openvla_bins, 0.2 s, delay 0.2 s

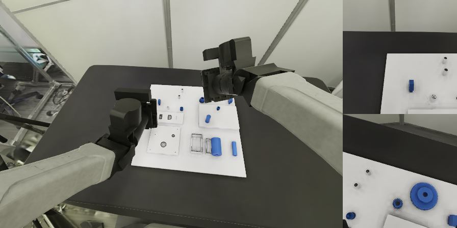R 146 -61 522, -10 -17 98, 98 -20 7, 43. L -87 -2 540, 13 -55 83, 99 7 -10, 48. Camera 515, -4 -54 -84

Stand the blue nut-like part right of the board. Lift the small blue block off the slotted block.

127 128 129 128 129 128 150 128 128 128 128 128 128 165
